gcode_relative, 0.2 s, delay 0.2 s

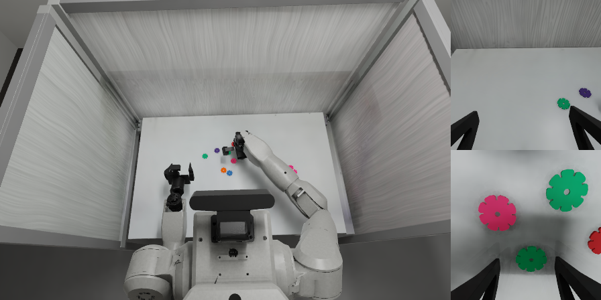R 565 -63 20, 0 1 -100, 98 19 0, 55. L 452 242 163, 94 -1 -35, 0 -100 2, 89. Camera 39 8 1313, 39 1 -92, -1 -100 -2

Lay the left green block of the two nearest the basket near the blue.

T1 G91 G1 X0.4 Y-2.1 Z-6.1 A0.0 B0.0 C0.0 S54.4
